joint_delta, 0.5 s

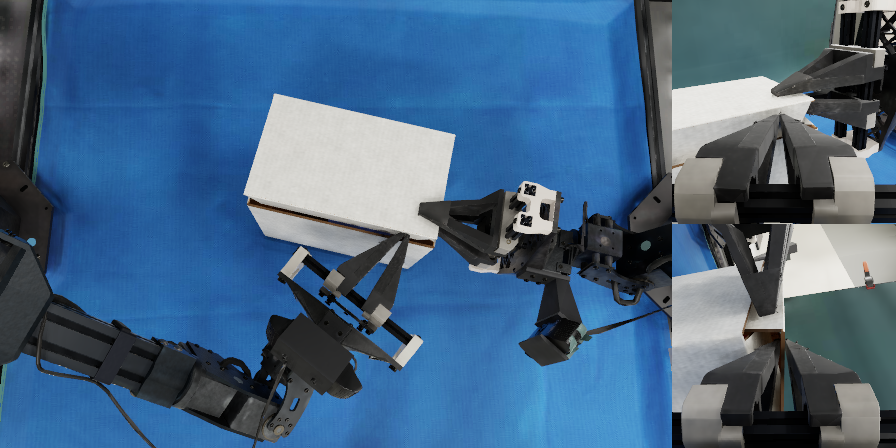R joints 14 -4 65 29 -66 -96, 4 -85 208, 21 98 2, 13 -5 99, 3. L joints -26 33 9 -78 -84 47, -26 -50 204, 79 -61 8, -61 -79 0, 0. Camera -129 24 789, 20 -2 -98, 1 -100 2

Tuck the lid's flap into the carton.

R499506501503502490497 L502502502503502489500
